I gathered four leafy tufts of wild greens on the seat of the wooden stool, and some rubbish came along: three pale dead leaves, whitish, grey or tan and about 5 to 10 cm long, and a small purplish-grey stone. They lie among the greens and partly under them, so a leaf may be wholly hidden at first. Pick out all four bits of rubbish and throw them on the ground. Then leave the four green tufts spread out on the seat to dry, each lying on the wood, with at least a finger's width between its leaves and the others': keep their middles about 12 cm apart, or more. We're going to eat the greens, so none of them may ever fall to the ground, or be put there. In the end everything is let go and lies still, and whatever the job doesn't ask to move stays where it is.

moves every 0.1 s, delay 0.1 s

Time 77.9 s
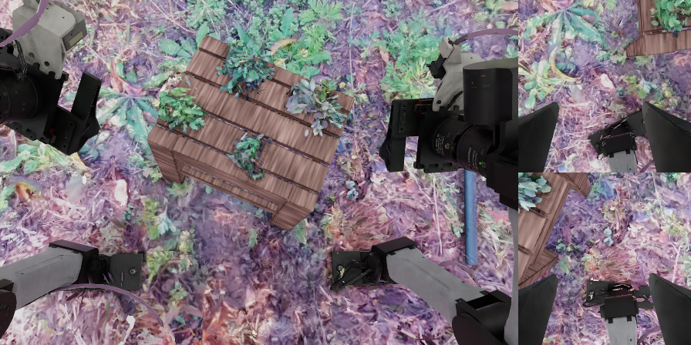C574 R565641301491583555599504511087 L440628306528581552587501451082

hold
hold
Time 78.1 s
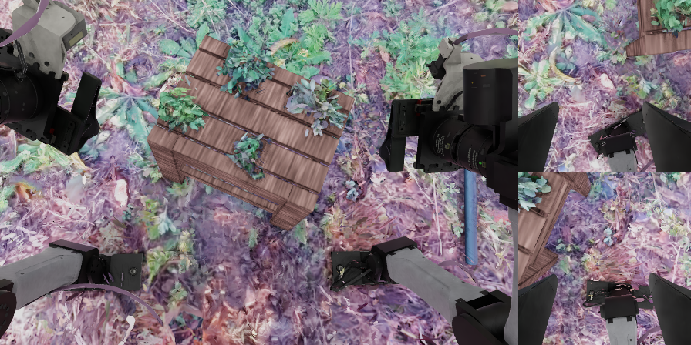C574 R565641301491583555599504511087 L440628306528581552587501451082

done
